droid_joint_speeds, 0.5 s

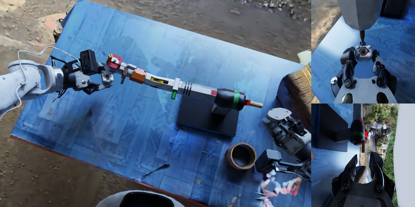R joints 1 2 -17 -109 -91 1 -22, 458 -292 201, 70 65 -28, 39 -2 92, 35. L joints 6 -38 19 -71 37 -32 17, 538 206 92, 41 -76 -51, -91 -38 -16, 48. Camera 232 -15 857, 30 5 -95, 17 -98 0

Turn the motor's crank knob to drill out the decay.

[0.00, 0.00, 0.00, 0.00, 0.00, 0.00, 0.00, 0.72, 0.05, 0.00, -0.08, 0.00, 0.01, -0.01, -0.01, 0.98]
